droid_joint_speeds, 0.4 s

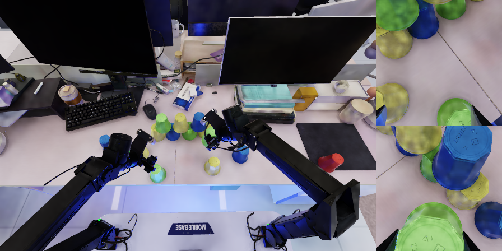R joints 27 91 73 -36 -10 -17, 358 -90 151, 40 42 -82, 72 -69 0, 54. L joints -23 64 48 -32 6 11, 281 165 146, 52 -37 -77, -59 -81 -1, 71. Camera -1 8 805, 53 0 -85, -1 -100 0

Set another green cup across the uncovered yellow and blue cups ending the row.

[-0.37, 0.15, 0.40, -0.24, -0.02, -0.02, 0.55, -0.49, -1.00, -0.72, -0.11, -0.36, -0.40, 0.19]
